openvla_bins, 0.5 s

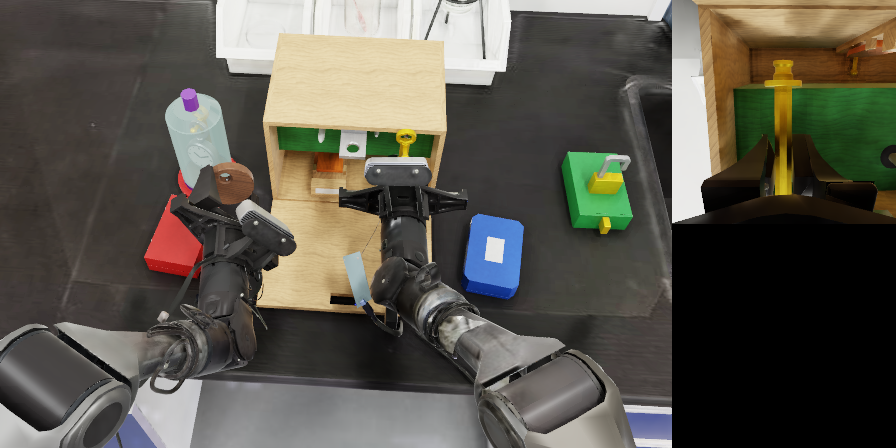R 91 -84 919, 4 -72 69, -100 -4 2, 11. L -140 -47 860, -4 -79 61, -62 -46 -64, 63. Camera 816, 0 -57 -82

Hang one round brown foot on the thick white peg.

128 124 133 128 129 128 0 128 128 128 128 128 128 61
